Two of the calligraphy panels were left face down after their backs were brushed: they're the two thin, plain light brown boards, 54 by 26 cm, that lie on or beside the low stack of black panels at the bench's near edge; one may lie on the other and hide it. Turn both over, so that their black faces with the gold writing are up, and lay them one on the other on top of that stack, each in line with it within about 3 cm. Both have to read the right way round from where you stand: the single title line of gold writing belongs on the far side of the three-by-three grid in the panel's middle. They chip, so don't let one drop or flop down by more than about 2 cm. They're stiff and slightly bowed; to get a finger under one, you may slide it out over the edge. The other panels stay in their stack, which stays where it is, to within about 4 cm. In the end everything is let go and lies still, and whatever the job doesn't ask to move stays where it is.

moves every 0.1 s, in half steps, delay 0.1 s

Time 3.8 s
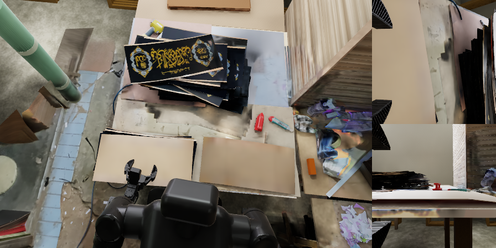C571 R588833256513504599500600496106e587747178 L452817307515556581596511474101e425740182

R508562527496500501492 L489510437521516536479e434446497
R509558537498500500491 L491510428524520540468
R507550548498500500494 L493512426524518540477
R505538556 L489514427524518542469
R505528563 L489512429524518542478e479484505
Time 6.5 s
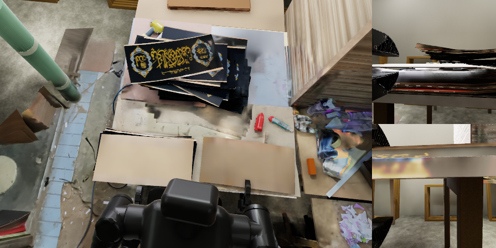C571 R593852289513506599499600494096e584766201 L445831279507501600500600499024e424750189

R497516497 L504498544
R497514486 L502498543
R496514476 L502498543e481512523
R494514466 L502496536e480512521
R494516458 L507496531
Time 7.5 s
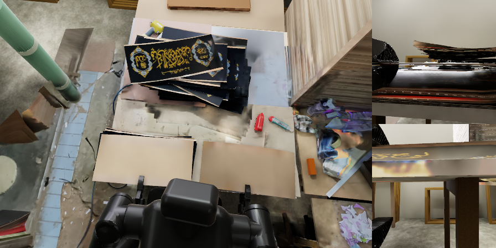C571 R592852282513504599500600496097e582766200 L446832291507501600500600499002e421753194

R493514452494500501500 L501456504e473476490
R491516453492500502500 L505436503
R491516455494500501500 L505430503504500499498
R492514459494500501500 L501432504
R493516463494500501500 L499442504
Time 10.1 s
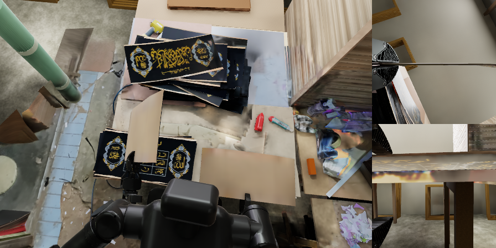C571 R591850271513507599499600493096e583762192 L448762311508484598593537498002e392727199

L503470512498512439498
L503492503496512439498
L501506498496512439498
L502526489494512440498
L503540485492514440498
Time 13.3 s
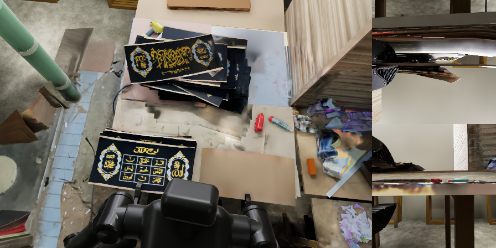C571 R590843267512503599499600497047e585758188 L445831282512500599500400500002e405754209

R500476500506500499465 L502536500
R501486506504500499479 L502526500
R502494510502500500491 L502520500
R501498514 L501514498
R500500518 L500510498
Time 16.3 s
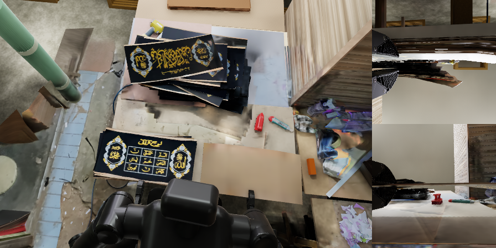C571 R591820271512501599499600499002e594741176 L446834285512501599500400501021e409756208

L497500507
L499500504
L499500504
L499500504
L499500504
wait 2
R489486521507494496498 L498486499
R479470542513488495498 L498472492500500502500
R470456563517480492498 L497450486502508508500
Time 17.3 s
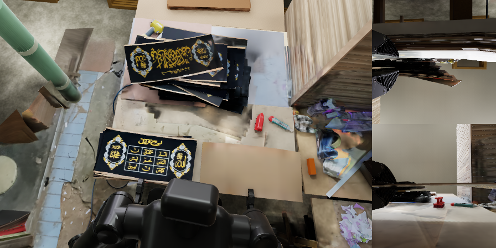C571 R589817275508496600502600504002e595742178 L446831286511500599501400500021e406753208

R462448573520476491498 L494436485501514514500
R457440578524474488498 L491418496506524523500
R451434578526472488498 L493408504509532529500
R448428574525472486498 L493404512512536532500e420418535
R445426571527472485498 L495402515512538534500e421410550
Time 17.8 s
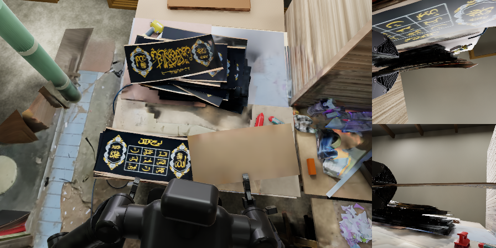C571 R579803293485478596510597524002e601746186 L444813287531499595520402493021e392740212

R443424565529470483498 L492404520516538533505
R441422561530470480498 L497406523518538533505
R441422553531470476498 L504412526520538532505
R439422547531470476498 L508414527521540530500
R439426539531470474498 L513418528525542529500
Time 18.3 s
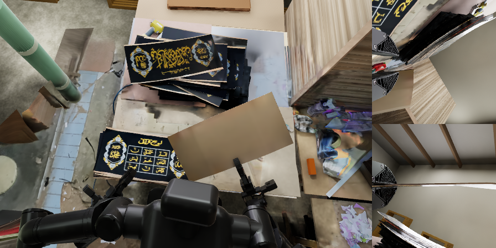C571 R564783307454460579517583553002e608749198 L443789295561499579543416466026e376718235

R440428533532470472498 L519424528525542527500
R444436526532472470498 L521432528526540525500
R447440521532474470498 L525436527528540522500
R450448516531474468498 L526440533532540521500
R454452513531476468498 L531444536533540519500e526436547
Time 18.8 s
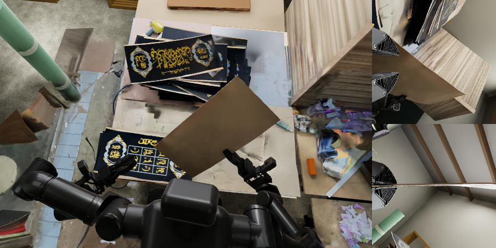C571 R548766313424458550520558579002e616748212 L448770304585499553541440432026e378701272

R460458512531480466498 L534452537537540516506e515448521
R463462509531480466498 L533456544539540515506
R471470509532482464498 L544462545540540513506
R478474509532484464498 L549468542541540509500e503496503
R484478512531486466498 L550480539538538505500e492518494
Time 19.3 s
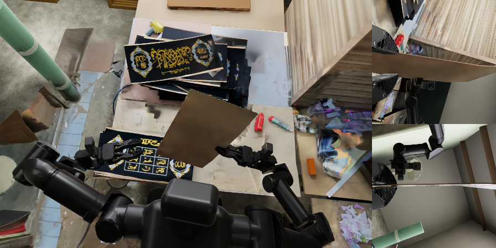C571 R537757314404480520516523596002e622744224 L460758314599499514513475404033e385691283

R489480513529488466498 L548480548538534503500
R493484514524490472498 L546488536531530501500
R497486513521492476498 L539496526525526500500
R498490509512496489498 L521504509513516501500e510520516
R499492504 L506504501e498512499
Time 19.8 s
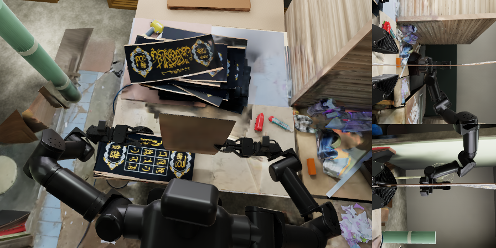C571 R536755316400500509509500600002e626739231 L470755323600500491491500400033e387695287

L497506495
L499504494
L499504496
L497504497
L497504497
hold
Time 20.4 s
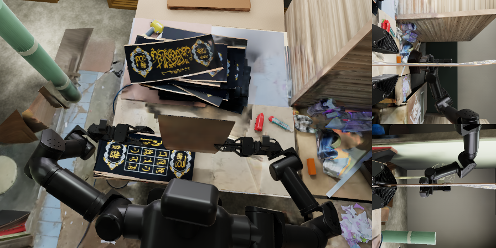C571 R536755316400500509509500600002e626739231 L470755323600500490490500400033e387696287

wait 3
L514502499
L530500497
L546496493500500498495
L553496491500500498495
L557498489500502498491
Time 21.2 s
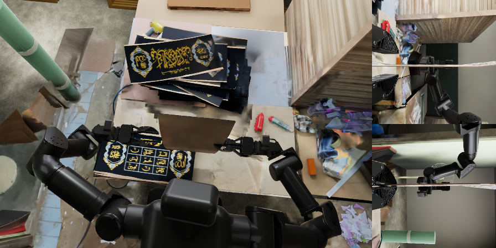C571 R535754316400500510510500600002e626739231 L477756322600500492492500400030e389696290

L557496490500502498493e511506514
L552496492500502500494e508506508
L546494493
L534496494
L525498494
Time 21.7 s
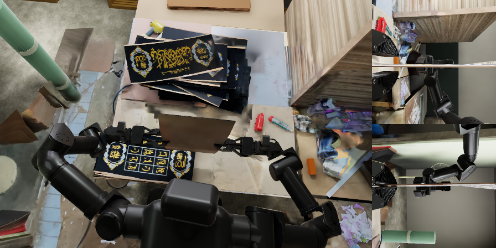C571 R535754316400500510510500600002e626739231 L489755321600500491491500400023e392697293

L514498497500502498477
L507498496500502498477
L502498500500500500485
hold
hold
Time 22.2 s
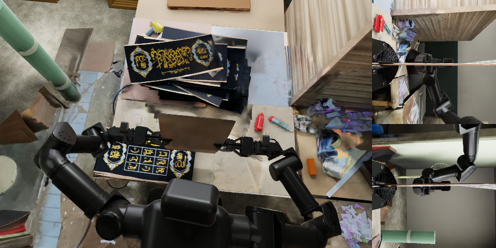C571 R535754316400500510510500600002e626739231 L490755320600500491491500400002e393697294

hold
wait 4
R500500500500500500540
R500500500500500500540
R500500500500500500540
R500500500500500500522
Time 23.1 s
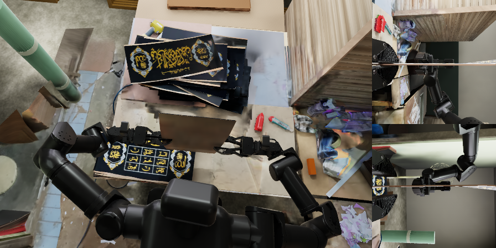C571 R535754316400499510510500600040e626739231 L490756321600500491491500400002e393697294

R500500500500500500510
hold
hold
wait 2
R524500498 L492500500
R549500497 L482500502
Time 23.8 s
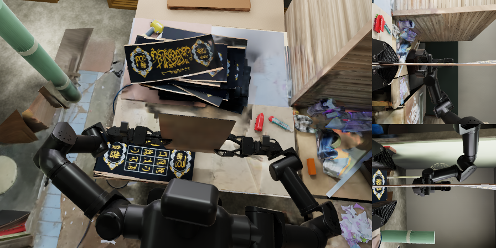C571 R537754316400498509509500600049e627737230 L490755320599500490490500401002e392697293

R577508496498504499500 L466502506500494500498
R589508493 L459502508500490500498
R590516489493510497519 L452502507500480500498
R587518486489514498519 L448502508500470500498
R583526476485516499537 L442500506500456500498
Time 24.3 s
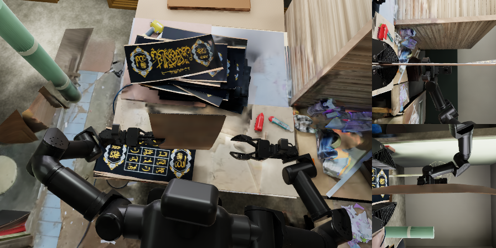C571 R557754313401498515515504599063e631728226 L480755322600499504504500400002e386696284

R580530475484518500528 L440500506500448500498e442502393
R568530476483516498533 L441498502500444500498e455498404
R555528479485514497521 L443496501500442498498
R528518487491506498512 L447496494502446501498
R511510493498502499505 L450502489505448505498
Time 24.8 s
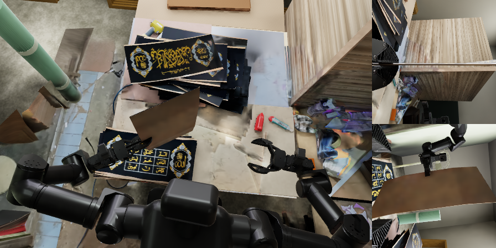C571 R572759308404499527527514595105e634715222 L465756323585500553553502415002e376695266

L460504487513454511498
L466510486519458518498
L472512484522460524498
L473518482523462529498
L478526478522464532498
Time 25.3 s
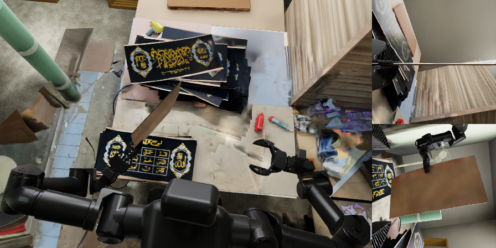C571 R572759308404500527527514595106e634715222 L455758321560501580578525442002e375694260

L482534477520462534498
L485542473517462535498
L486546468515462536498
L489560462513466538498
L492568459510470541498
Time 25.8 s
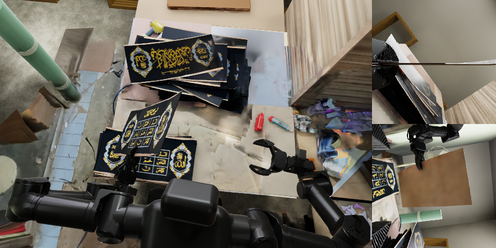C571 R572759308404500527527514595106e634715222 L450769315528500596577560478002e374706253

L493582452509476545498
L494590448509482547498
L490604443505490548498
L492606438506496550498
L491610436506498550498
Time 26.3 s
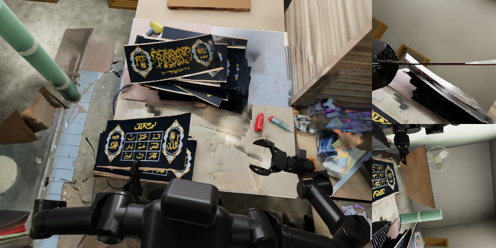C571 R572759308404500527527514595106e634715222 L447794301512499599543590496002e381734236

L493610434505500546498e553566420
L493604434504500544498e557558419
L486602433504498544498
L491584447504500536498
L495566454503500528498
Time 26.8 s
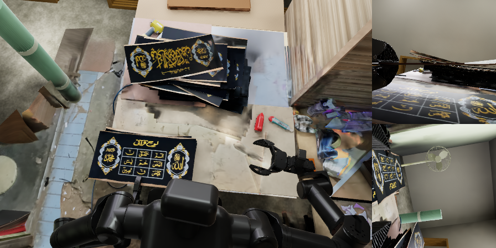C571 R572759308404500527527514595106e634715222 L446820286512500599507600499002e392748221

L498532476504500516498e531516468
L500508492e513502476
L495500497
L497500497
hold
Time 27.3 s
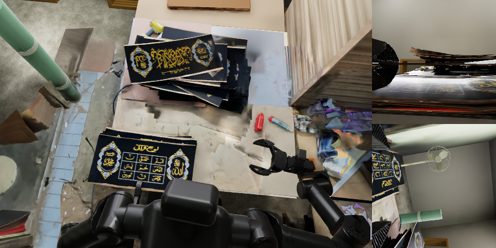C571 R572759308404500527527514595106e634715222 L445824283512500599501600500002e398752217

hold
hold
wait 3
L501518498
L501536498
L502550500
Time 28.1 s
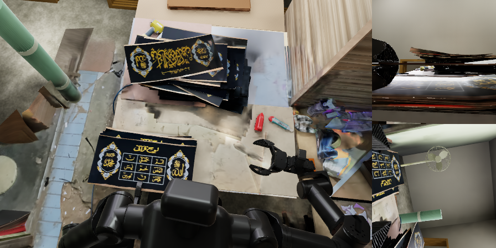C571 R572759308404500527527514595106e634715222 L445828282512499599500600501002e400754216

L502554500e543528484
L502546500e541522480
L493536497
L496524499
L499514504
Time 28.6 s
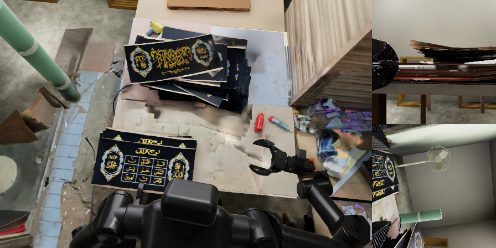C571 R572759308404500527527514595106e634715222 L446838282513499599500600501002e408759214

L499506504500498500520e510502489
L500502502500498500520e507500488
L498504499498498499516
L498504499498500499506
L498504499
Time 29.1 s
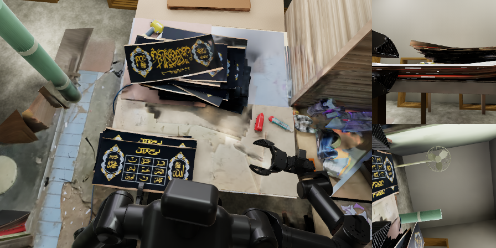C571 R572759308404500527527514595106e634715222 L446838282512499599500600501021e409759212

L498504499
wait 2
L497500480
L495498462
L493500444
L493500436e517486459
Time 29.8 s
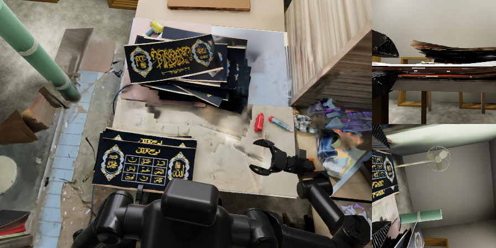C571 R572759308404500527527514595106e634715222 L445838278512499599500600501021e409758211

L496492448e512482456
L491484463
L497482497
L503482520
L505488538
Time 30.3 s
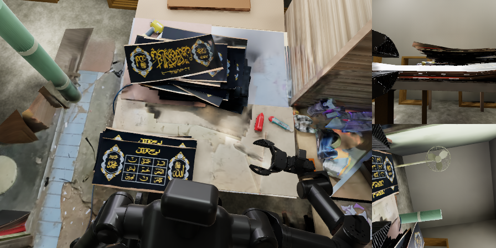C571 R572759308404500527527514595106e634715222 L444835270512500599500600500021e410755204

L506494544e505500495
L506496550e509504496
L501496547
L505498546
L505498548
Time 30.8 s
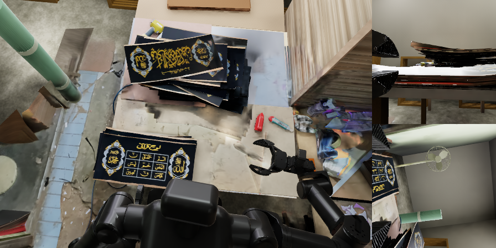C571 R572759308404500527527514595106e634715222 L446834280512500599500600500021e410755205

L503498538
L503500528
L502500516
L500500508
L499500504
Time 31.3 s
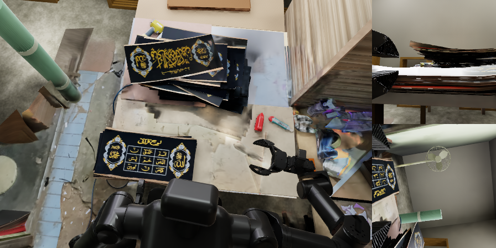C571 R572759308404500527527514595106e634715222 L446834286512500599501600500021e409756207

L499500504
hold
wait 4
L499494486
L495488472
L494476456500500500510
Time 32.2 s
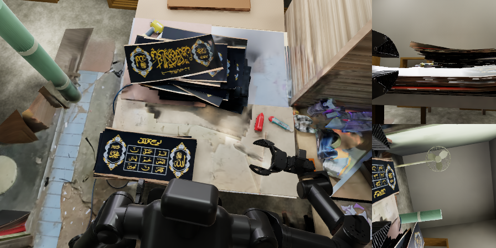C571 R572759308404500527527514595106e634715222 L446833285512499599500600501021e408754206

L491468453500500500510
L486458458500500500536
L484452467500500500532
L485448471500500500540e477452471
L485448471500500500537e479450470
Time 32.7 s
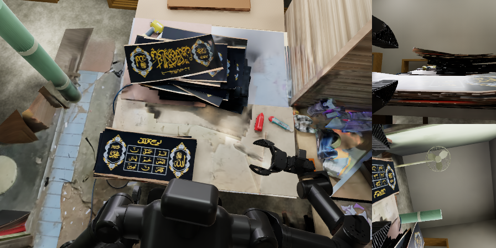C571 R572759308404500527527514595106e634715222 L442822276512499599500600501061e403746201

L483456473500500500540
L487462478500500500530
L493478487500500500518
L499492494500500498508
hold
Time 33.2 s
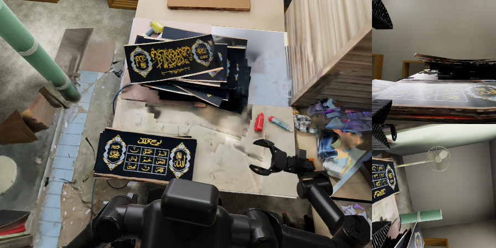C571 R572759308404500527527514595106e634715222 L439816273512500599500600500105e399739198

L501498496
L501498496
L501498496
hold
hold
hold
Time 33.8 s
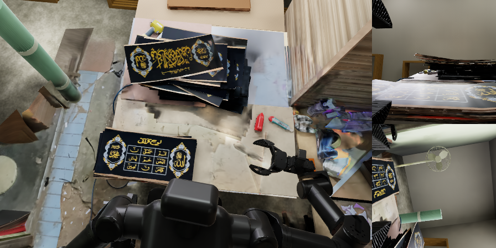C571 R572759308404500527527514595106e634715222 L439815272512500599500600500105e399739198

hold
hold
hold
hold
hold
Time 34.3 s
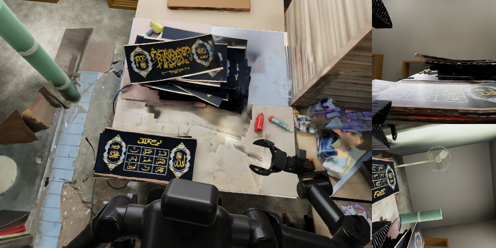C571 R572759308404500527527514595106e634715222 L439815272512500599500600500105e399739198

hold
hold
hold
hold
hold
